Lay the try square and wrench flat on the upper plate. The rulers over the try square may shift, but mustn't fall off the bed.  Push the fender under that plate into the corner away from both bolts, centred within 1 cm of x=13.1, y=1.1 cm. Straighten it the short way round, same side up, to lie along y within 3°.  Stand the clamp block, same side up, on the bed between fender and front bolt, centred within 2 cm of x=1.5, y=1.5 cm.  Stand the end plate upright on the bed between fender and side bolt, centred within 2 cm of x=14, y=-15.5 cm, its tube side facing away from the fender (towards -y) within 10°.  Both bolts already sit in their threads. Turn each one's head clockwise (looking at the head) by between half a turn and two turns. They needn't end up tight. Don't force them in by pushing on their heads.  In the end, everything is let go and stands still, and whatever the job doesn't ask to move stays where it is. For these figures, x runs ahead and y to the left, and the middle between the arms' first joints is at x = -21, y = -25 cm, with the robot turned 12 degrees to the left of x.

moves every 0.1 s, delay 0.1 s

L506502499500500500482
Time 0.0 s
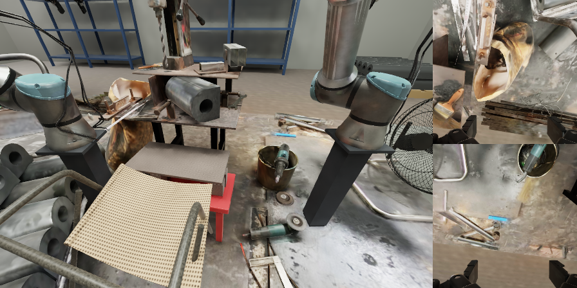C534 R647487485500587550400500500088 L345490480499588548400501497087

L512505499500500500482
L530512497500500500482
L546520495
L567528493500500501489
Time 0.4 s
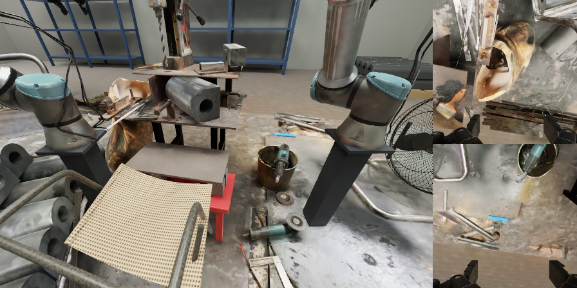C534 R647487485500587550400500500088 L348491479500588548400501497074

L583534491
L594538490501500502500
L601541489
L604542487502500502500
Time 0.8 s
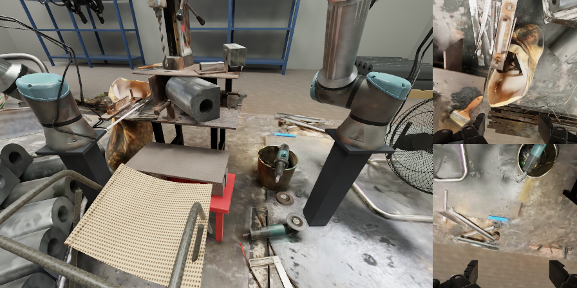C534 R647487485500587550400500500088 L366498478499588548400500497069

L605542485503500503500
L603541480504500504500
L601540477504500506500
L598539471506499508500
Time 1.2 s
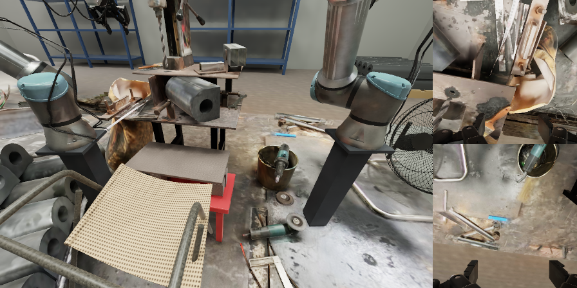C534 R647487485500587550400500500088 L395509475496587550400498497069

L596537466507499510500
L594536459508499512500
L593535453510499514500
L592532447512499516500
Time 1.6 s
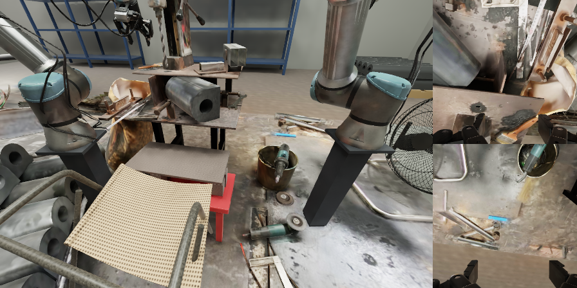C534 R647487485500587550400500500088 L418519467488583554401488496069

L590530441513499518500
L587528435515499521500
L585527430516499523500
L582526427517499525500
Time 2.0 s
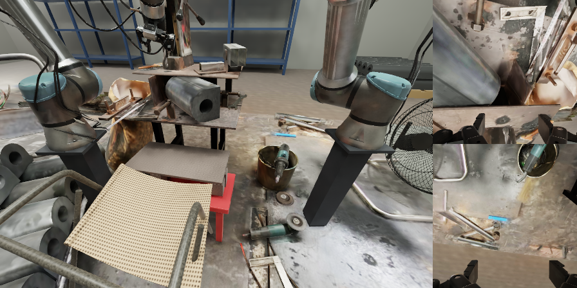C534 R647487485500587550400500500088 L439527453474574562404473493069

L580527425518499526500
L577529426519499527500
L574532428519499527500
L569537434520499528500
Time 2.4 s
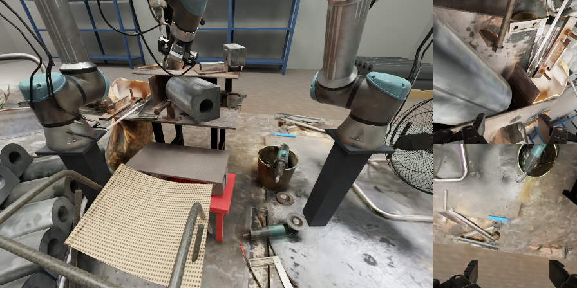C534 R647487485500587550400500500088 L459533436458557571413453486069

L564540440520499528500
L556552454521498530500
L549562466522498532500
L537567481521498531500
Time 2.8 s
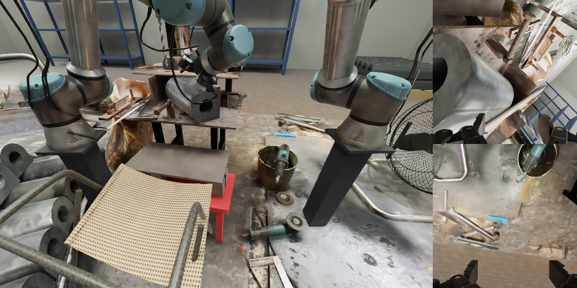C534 R647487485500587550400500500088 L474543424446532578427436476069

L528569492520498530500
L519557498516499524500
L513546501512499519500
L508530502508499512500
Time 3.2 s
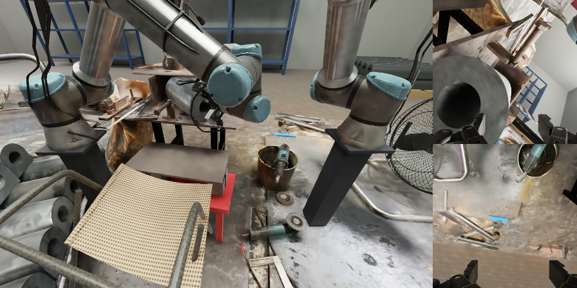C534 R647487485500587550400500500088 L480559422440507580444425464069

L505518502505500507500
L503510501502500503500
L502505501
L502502500
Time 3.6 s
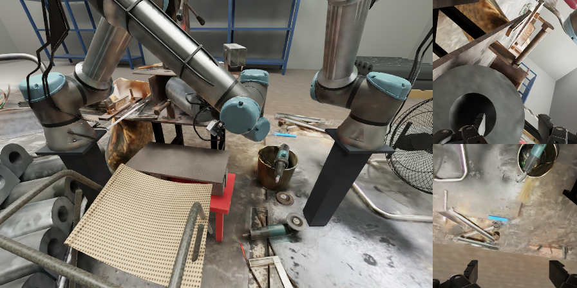C534 R647487485500587550400500500088 L481563422440500580449423462069

L502501500
hold
hold
hold
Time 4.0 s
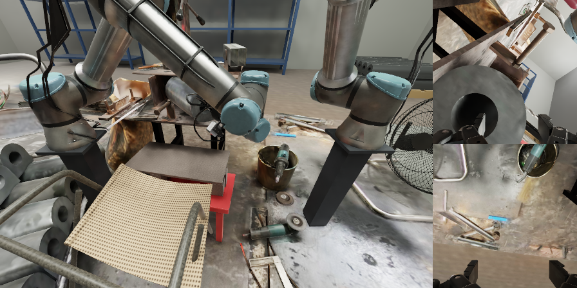C534 R647487485500587550400500500088 L481563422440500580449423462069

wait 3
L497499505
L494498509
L489496517
L483494524
L480495527
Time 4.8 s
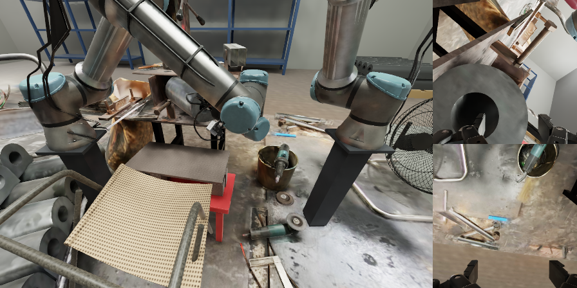C534 R647487485500587550400500500088 L480563424440501580448423462069

L479495529
L481497526
L483498523
L487499516
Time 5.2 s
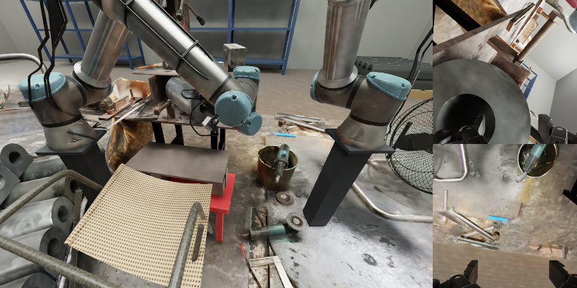C534 R647487485500587550400500500088 L476562431440501580448423462069

L491499511
L494499506
L496499503
L497499502
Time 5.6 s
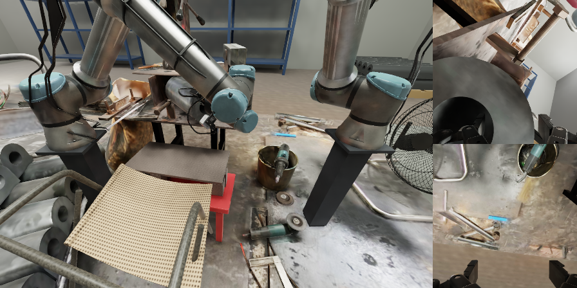C534 R647487485500587550400500500088 L474562433440501580448423462069

L498499501
L498499501
hold
hold
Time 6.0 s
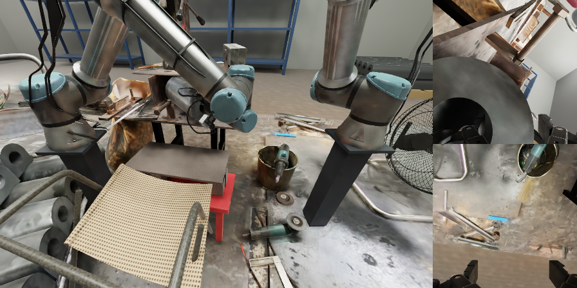C534 R647487485500587550400500500088 L473562433440500580448423462069

hold
hold
L500500499500500500460
L500500499500500500460
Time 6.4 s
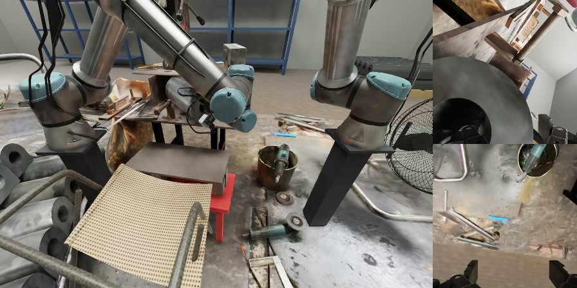C534 R647487485500587550400500500088 L473562434440500580449423462069

L500500499500500500460
L500500500
L500500500500500500460
L500498500501500501460
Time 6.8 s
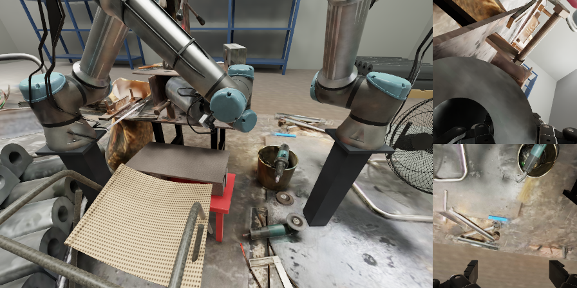C534 R647487485500587550400500500088 L473562433440501580448424462046

L500498500501500501460
L500497500501500501460
L500497500501500501460
L500497500
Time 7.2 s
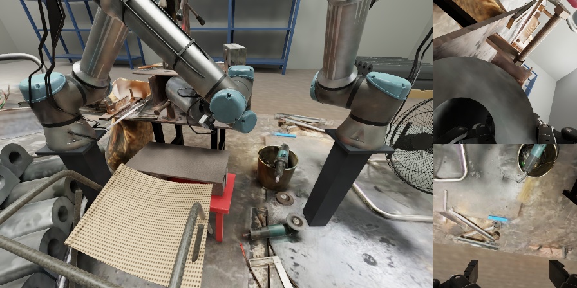C534 R647487485500587550400500500088 L473562433440500580448424462046

L500497500
L500497500
L500497500
L500494500
L500495500
L500495500
L500495500
L501496500
L501496500
L501496499
L501496499
L502496498
L502497498
L503497497
L503497496
L504498494
L505498493500499500490
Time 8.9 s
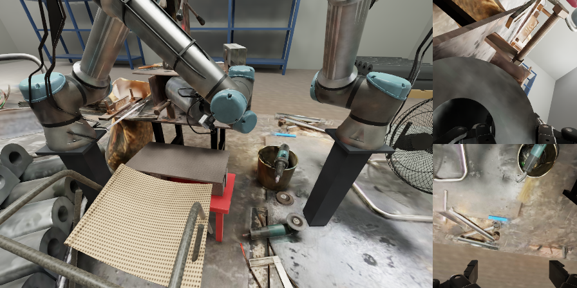C534 R647487485500587550400500500088 L474562433440500580449423461046

L505498492
L506498491
L506498491
L506498491
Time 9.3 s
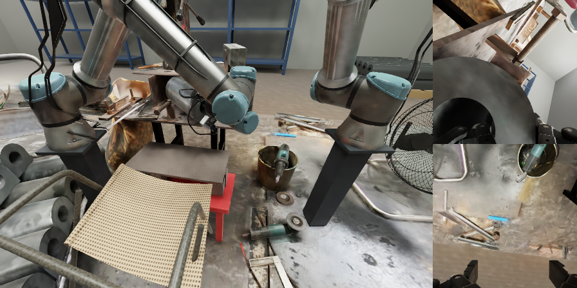C534 R647487485500587550400500500088 L474562432439500580449424461046

L506497491
L506497491500499500490
L506498491
L506498491
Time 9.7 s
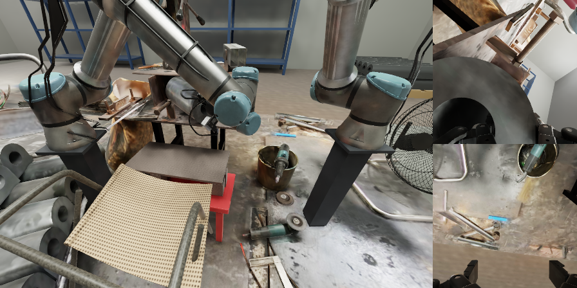C534 R647487485500587550400500500088 L476562430439500579449424461046

L506498491
L506498491500499501490
L506498491
L506498491
